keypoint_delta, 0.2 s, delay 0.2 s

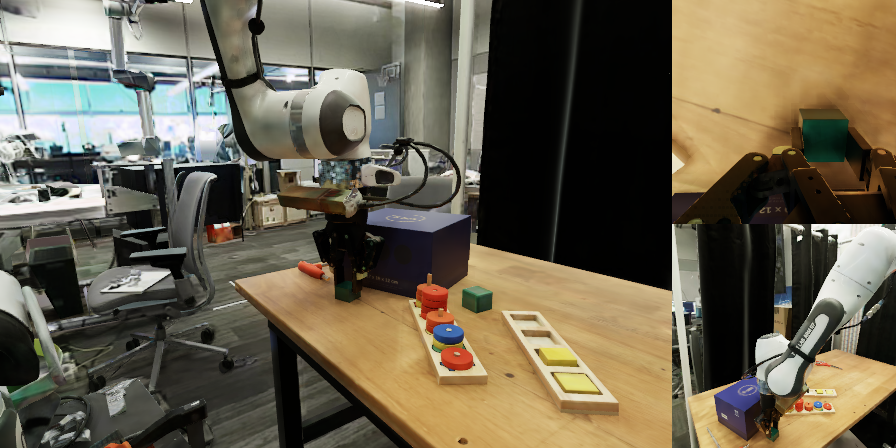R 13 242 660, 0 100 0, -78 0 63, 32. Camera 269, -1 20 98, 100 3 0

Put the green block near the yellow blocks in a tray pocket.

R498483497475499519524499479
